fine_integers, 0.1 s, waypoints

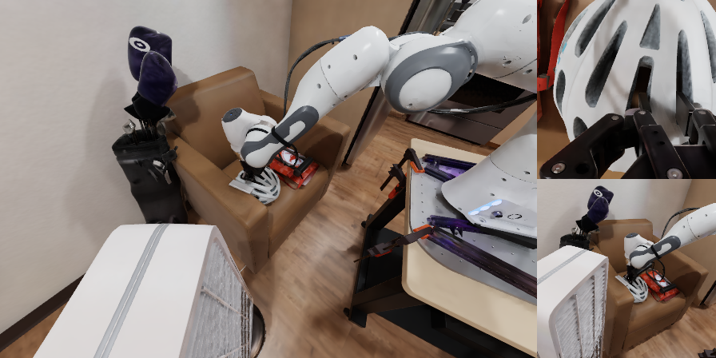R 703 95 -92, -9 -16 -98, 3 99 -16, 27. Camera 390 549 534, 31 -57 -76, -88 -47 0
70295,9465,-9247,-506,-30424,2438,2736

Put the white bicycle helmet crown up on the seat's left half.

70238,9724,-9131,-514,-30415,2373,4025
